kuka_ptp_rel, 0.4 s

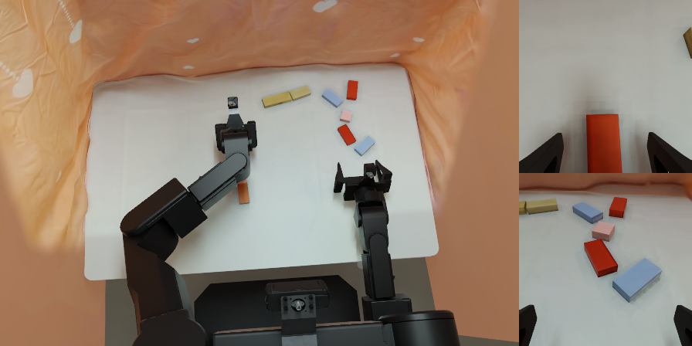R joints 5 6 0 -106 -5 -1 32, 437 -228 55, 93 0 -37, 0 -100 1, 99. L joints 48 -16 -67 78 49 56 -54, 568 95 44, 57 3 -82, 3 -100 -1, 61. Camera 79 51 1198, 30 -1 -95, -7 -100 -1

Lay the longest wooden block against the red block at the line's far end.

L: PTP_REL {A1 3.64, A2 0.67, A3 0.07, A4 -6.15, A5 4.13, A6 -19.10, A7 4.47}
L: GRIP(70.6)
